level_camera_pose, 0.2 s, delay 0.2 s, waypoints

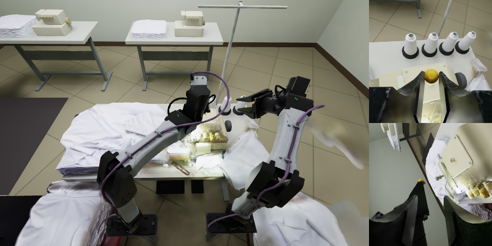R 242 479 495, -47 50 73, 23 87 -45, 39. L 86 502 538, 23 22 95, 96 -18 -19, 21. Camera 829, 1 77 63, 100 -2 0
R560620374453550573523587455039 L522625385523522595596482481021

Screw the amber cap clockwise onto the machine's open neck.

R566621368469560574550576459040 L524639387507548588600495495000
